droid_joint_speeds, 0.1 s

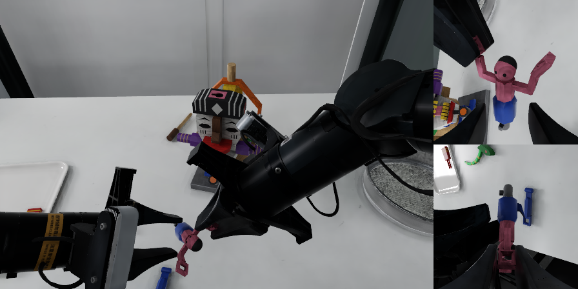R joints 35 83 -53 48 47 16, 210 -14 168, 3 64 -76, -18 -75 -64, 14. L joints -25 79 -23 68 -39 16, 218 45 129, 35 -79 -50, -68 15 -72, 37. Camera -2 -21 470, 76 1 -65, 0 -100 -1

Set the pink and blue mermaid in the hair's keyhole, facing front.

[0.00, 0.00, 0.00, 0.00, 0.00, -0.01, 1.00, -0.09, 0.11, -0.04, -0.19, 0.02, 0.15, 0.62]
